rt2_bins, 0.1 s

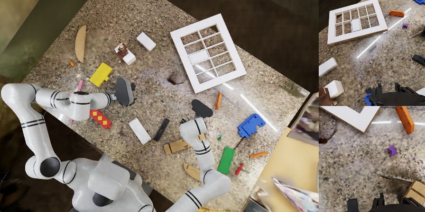R 384 -171 70, 6 -2 -100, -13 -99 2, 35. L 380 124 177, 40 -22 -89, -74 -65 -17, 37. Camera 292 -54 1163, 10 5 -99, 48 -88 1

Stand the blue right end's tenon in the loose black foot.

0 131 121 128 128 128 128 110 128 128 128 128 128 128 99
